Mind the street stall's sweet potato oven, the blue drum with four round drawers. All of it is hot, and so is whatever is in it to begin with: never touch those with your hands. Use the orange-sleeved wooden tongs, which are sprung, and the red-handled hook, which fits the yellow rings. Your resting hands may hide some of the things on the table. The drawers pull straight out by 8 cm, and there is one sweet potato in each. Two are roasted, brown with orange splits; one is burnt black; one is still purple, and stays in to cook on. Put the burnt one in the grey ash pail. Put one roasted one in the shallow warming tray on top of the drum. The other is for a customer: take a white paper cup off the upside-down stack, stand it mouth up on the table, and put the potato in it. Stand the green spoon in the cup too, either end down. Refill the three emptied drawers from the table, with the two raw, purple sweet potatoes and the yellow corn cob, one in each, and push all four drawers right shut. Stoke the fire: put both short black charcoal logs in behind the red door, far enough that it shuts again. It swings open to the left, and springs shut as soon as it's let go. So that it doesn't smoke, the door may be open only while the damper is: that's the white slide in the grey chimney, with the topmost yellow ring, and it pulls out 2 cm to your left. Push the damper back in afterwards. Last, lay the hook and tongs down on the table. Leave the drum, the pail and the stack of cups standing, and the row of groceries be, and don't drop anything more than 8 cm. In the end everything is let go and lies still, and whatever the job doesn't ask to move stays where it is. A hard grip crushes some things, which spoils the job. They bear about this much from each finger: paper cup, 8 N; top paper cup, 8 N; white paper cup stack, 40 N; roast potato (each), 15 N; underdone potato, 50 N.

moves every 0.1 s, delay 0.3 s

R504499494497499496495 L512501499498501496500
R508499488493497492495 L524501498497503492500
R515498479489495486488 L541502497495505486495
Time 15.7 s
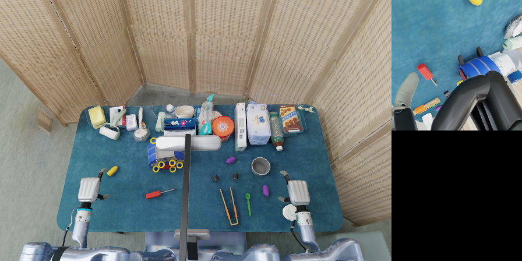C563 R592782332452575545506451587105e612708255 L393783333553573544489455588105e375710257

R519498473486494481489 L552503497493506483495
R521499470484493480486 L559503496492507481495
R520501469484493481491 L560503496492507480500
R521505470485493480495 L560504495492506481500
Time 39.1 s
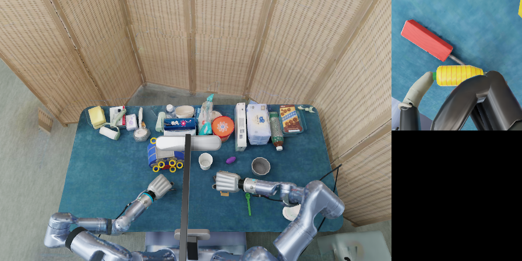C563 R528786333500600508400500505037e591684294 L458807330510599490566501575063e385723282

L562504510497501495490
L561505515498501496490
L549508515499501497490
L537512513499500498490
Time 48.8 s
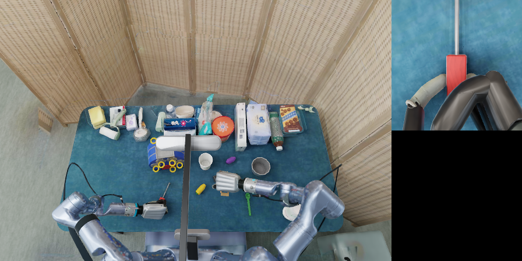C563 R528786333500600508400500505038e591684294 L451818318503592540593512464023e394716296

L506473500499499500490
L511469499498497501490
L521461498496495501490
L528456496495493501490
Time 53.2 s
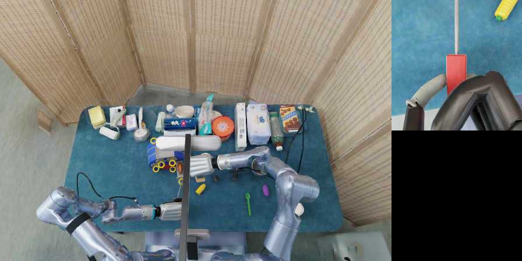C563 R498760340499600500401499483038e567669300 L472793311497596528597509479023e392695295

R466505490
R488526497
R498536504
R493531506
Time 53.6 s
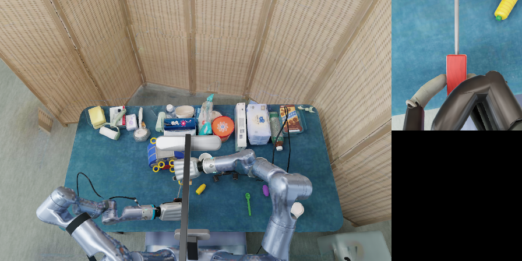C563 R484758335499600500402499483038e562668301 L473793311497596528597509479023e392695295

R489524507
R489521507
R491516507
R495514505
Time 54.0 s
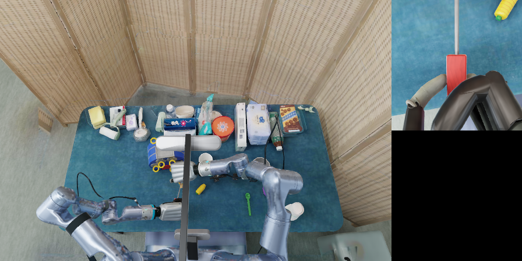C563 R481771337499600500402499483038e560677307 L473793311497596528597509479023e392695295

R497507502500500500479
R499502500500500500479
R499500501500500500490
R499500501500500500491
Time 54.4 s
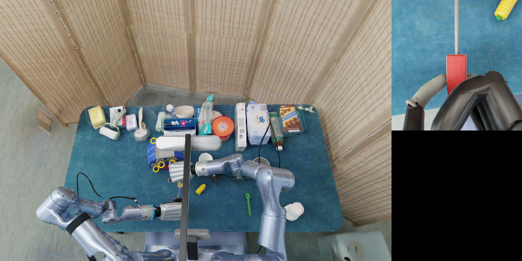C563 R479777339499600500402499483035e558683310 L473793311497596528597509479023e392695295

R499499500500500500491
R501492497
R503485495
R508479495
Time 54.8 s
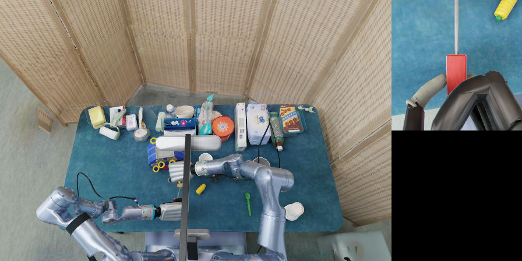C563 R479777339499600500402499483035e558682310 L473793311497596528597509479023e392695295

R511476493
R509471494
R505468495
R501468497
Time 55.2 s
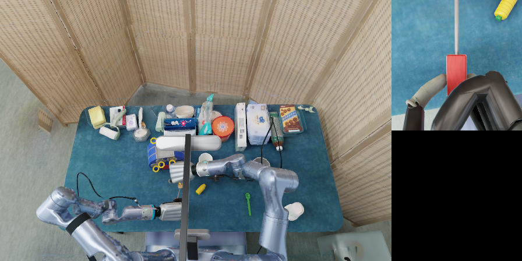C563 R481770336499600499401499483035e560676306 L473793311497596528597509479023e392695295

R499471498
R499483500
R500494501
hold
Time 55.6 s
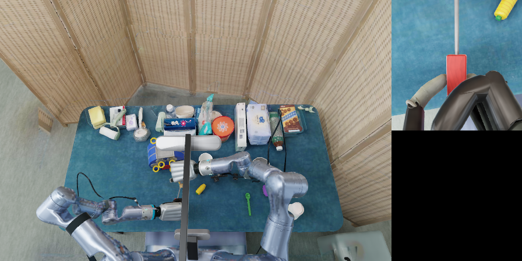C563 R482758334499600499401499483035e561668302 L473793311497596528597509479023e392695295

hold
hold
R502499504497504502490
R503500508495509503490
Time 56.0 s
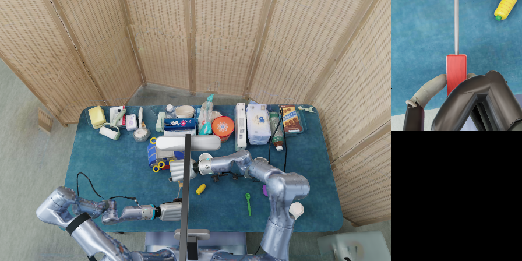C563 R482756334499600500402499483035e561667300 L473793311497596528597509479023e392695295

R507501515491516505490
R508501517489521507490
R511502520488523508490
R511502520487523508490
R513502522487523508490
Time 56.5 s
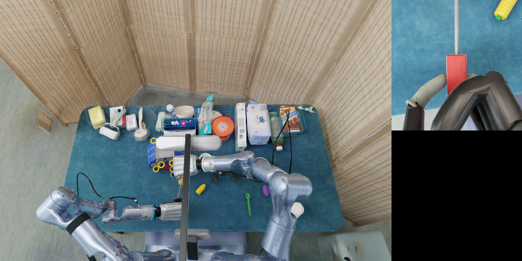C563 R485757339492599490400492503035e564668300 L473793311497596528597509479023e392695295

R513503521487522508490
R514504521487522508490
R514504521487523508490
R516505522487523508490
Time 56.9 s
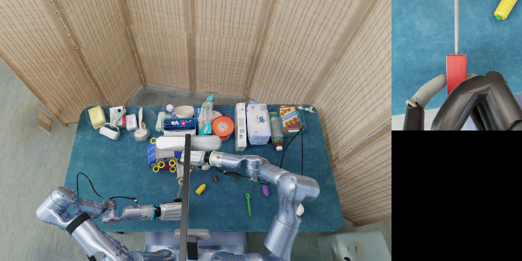C563 R490757348476594478408485536035e570672301 L473793311497596528597509479023e392695295

R517505522487523508490
R519506522487522508490
R518506521486522509490
R520508522487523508490
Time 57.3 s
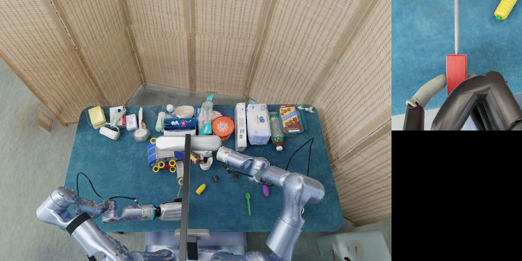C563 R497759358458587473426485566035e575675300 L473793311497596528597509479023e392695295

R521508522487523507490
R518508516489518506490
R513506512492513505490
R506504506496507503490
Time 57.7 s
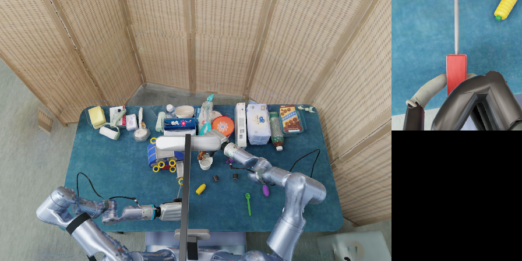C563 R505761367440576474453492588035e576676301 L473793311497596528597509479023e392695295

R502502502
hold
hold
hold
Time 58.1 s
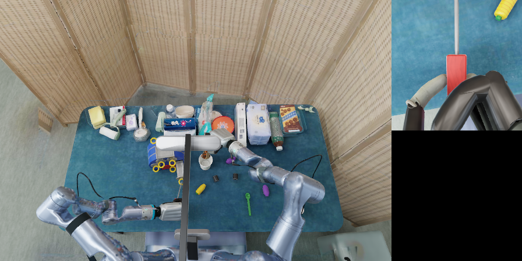C563 R509763370434572477464496593035e575677301 L473793311497596528597509479023e392695295

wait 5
R500512500
R500523500
R502535499
R502538500500499500490
R501537500
